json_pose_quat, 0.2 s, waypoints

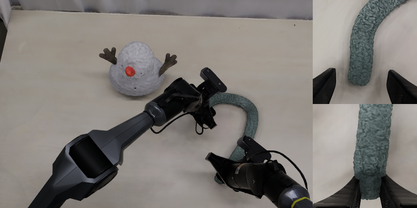R 213 -176 56, 12 18 -98, -50 -84 -22, 19. L 408 -106 45, 23 -28 -93, -77 -63 -1, 60. Camera 85 -4 925, 34 3 -94, 8 -100 0
{"right": {"position": [0.213, -0.176, 0.056], "rotation": [0.106, -0.957, 0.266, -0.034], "gripper": 0.019}, "left": {"position": [0.408, -0.106, 0.045], "rotation": [0.077, 0.888, -0.422, 0.168], "gripper": 0.060}}

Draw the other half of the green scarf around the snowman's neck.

{"right": {"position": [0.214, -0.176, 0.056], "rotation": [0.108, -0.955, 0.273, -0.033], "gripper": 0.000}, "left": {"position": [0.413, -0.110, 0.031], "rotation": [0.080, 0.884, -0.427, 0.171], "gripper": 0.058}}
